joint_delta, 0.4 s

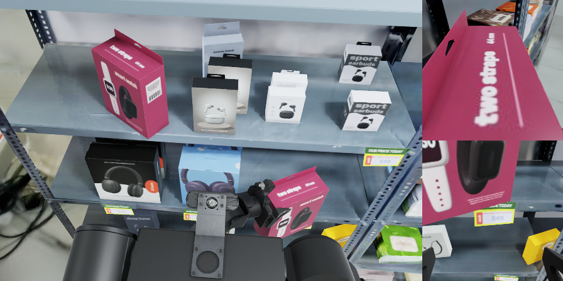R joints 23 55 59 -125 -52 -61 -40, 189 -269 73, 97 0 -24, 0 -100 0, 98. L joints 11 5 -46 110 12 -12 -49, 314 -183 215, 45 -84 -29, -88 -47 0, 67. Camera -257 -20 1124, 65 4 -76, 7 -100 0

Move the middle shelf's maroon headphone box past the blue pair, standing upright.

R500500500500500500500502 L592521478390550520541461
